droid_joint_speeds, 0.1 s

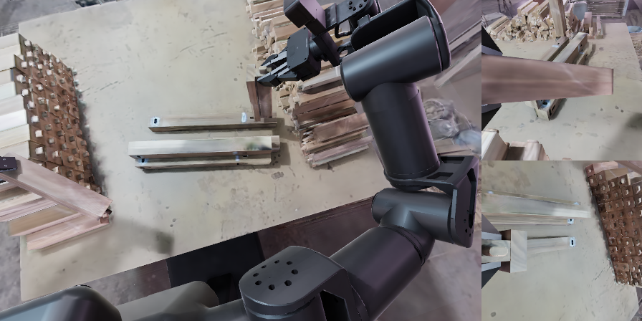R joints -21 -67 -5 -109 -22 44 85, 438 -349 300, 24 67 -71, 95 -32 2, 22. L joints 49 100 51 -99 -9 -66 -27, 370 236 292, 14 -75 -65, -4 65 -76, 45. Camera 149 -201 725, 24 -8 -97, -27 -96 1

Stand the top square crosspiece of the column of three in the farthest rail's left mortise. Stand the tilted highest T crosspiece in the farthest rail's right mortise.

[-0.15, -0.01, 0.23, 0.34, -0.36, -0.39, -0.09, 1.00, 0.06, 0.17, 0.09, 0.02, -0.15, 0.05, 0.26, 1.00]
